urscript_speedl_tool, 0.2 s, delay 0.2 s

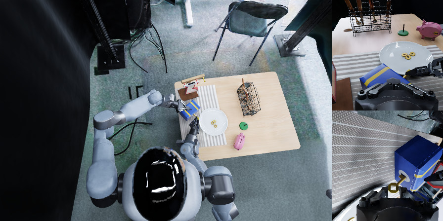R 230 1349 382, 31 50 81, -44 -68 59, 23. L 183 1313 439, 82 57 -5, -7 0 -100, 0. Camera 1393, 1 95 31, 100 -1 0

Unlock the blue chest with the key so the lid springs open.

speedl(in_tool([0.005, 0.005, 0.002, 0.00, 0.00, 0.00]), a=5) # right
rq_move(255) # right
speedl(in_tool([0.000, -0.002, 0.000, 0.00, 0.00, 0.00]), a=5) # left
rq_move(255) # left
